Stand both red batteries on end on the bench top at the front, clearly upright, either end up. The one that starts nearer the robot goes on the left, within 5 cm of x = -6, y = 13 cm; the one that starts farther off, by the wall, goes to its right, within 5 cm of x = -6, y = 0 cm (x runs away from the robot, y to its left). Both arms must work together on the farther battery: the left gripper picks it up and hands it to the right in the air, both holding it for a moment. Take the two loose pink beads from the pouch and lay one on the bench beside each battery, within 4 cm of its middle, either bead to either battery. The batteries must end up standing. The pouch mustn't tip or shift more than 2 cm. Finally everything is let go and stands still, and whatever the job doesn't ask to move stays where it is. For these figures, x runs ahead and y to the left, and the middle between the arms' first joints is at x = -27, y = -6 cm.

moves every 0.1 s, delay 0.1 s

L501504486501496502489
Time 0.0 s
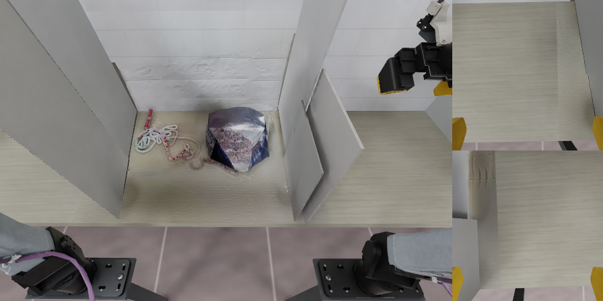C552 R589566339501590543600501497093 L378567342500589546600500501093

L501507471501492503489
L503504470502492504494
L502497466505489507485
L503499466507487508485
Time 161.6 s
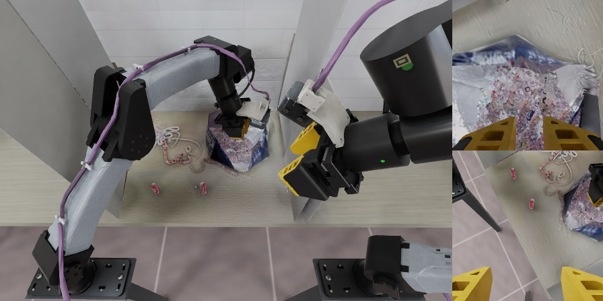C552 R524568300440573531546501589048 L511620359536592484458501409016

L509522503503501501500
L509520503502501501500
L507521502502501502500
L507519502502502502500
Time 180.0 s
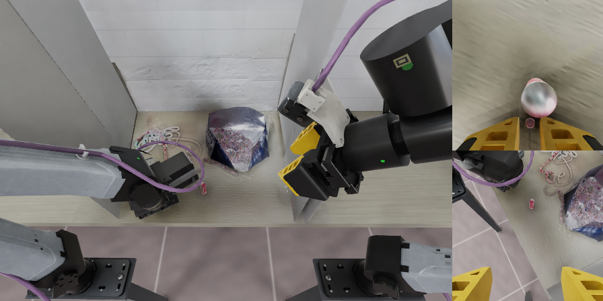C552 R524568300440573531546501589048 L452637317478590537589504545011

hold
L499498501501500500506
L499498501501500500506
hold
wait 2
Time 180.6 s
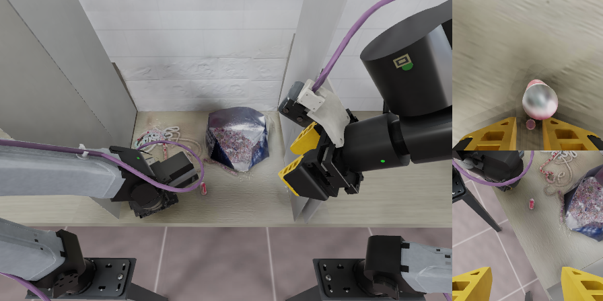C552 R524568300440573531546501589048 L452637317478590537589504545015

hold
L500499500500500500505
L500499500500500500505
hold
hold
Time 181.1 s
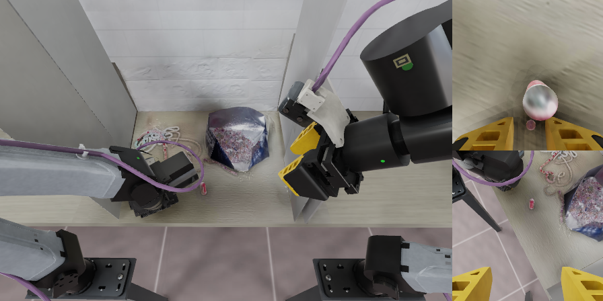C552 R524568300440573531546501589048 L452637318477590538589504545020

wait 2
L504494501502500497500
L507488503504501494500
L510481504506501491500
L511478504507501490500
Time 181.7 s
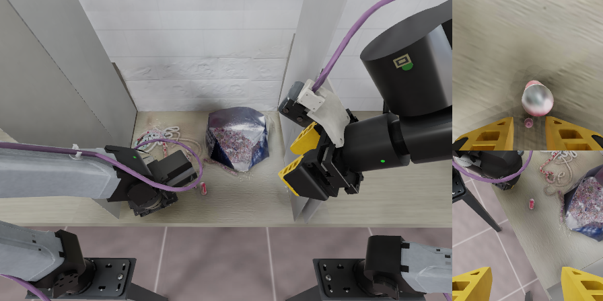C552 R524568300440573531546501589048 L453634318480590540589500545020

L511471500505501493505
L511465496502501496505
L508451489498500502512
L503441482494499507510
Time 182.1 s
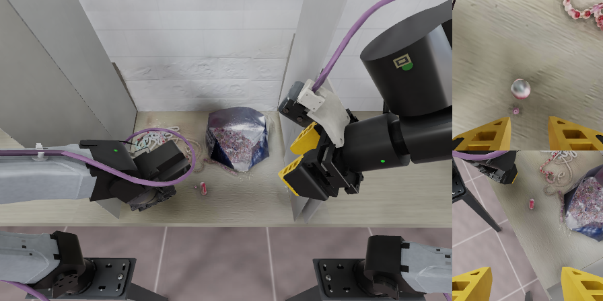C552 R524568300440573531546501589048 L456623319488589545589490544028

L494447478493499510510
L485459476492498512506
L482481480493498512500
L486492486495498509500
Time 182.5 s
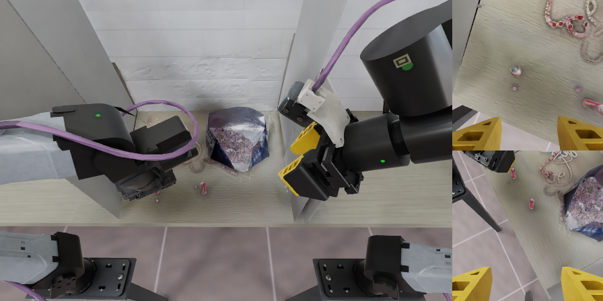C552 R524568300440573531546501589048 L457608315484590541590496544038

L492499492497498505500
L498500495498499503500
L501500498
L503500498
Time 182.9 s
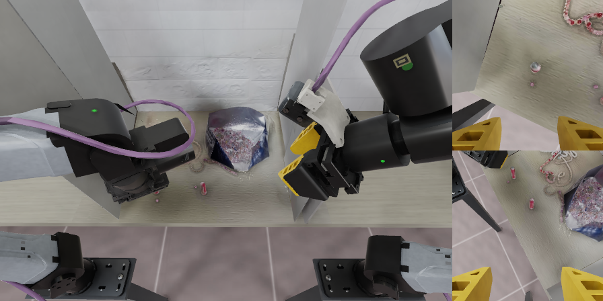C552 R524568300440573531546501589048 L454607312478590538589503545038

L504500499
L504500499
L504500499
L504500499
L504500499
L504500499
L504500500
L503501500
